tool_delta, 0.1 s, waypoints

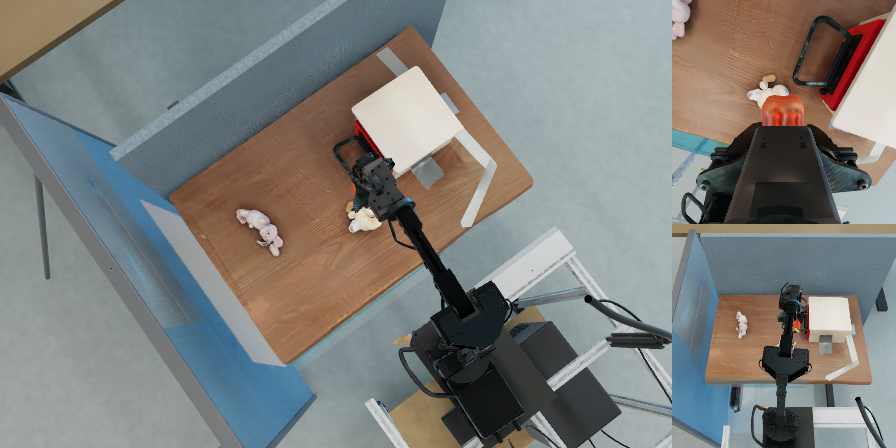R 52 1258 249, 0 100 1, 57 0 82, 41. Camera 1416, -1 99 15, 100 1 0

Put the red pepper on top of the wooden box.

R496546491501500502459
